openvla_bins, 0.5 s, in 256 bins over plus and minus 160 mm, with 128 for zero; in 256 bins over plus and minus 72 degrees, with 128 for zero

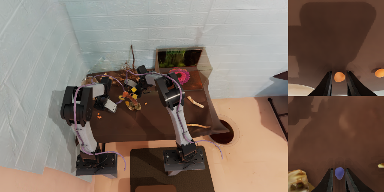R -94 -3 1068, -68 47 57, 14 -68 72, 14. L -276 67 1035, -32 42 85, -27 82 -51, 17. Camera 930, -2 -52 -85

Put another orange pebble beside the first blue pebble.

163 117 110 127 157 125 75 133 122 115 137 120 105 0
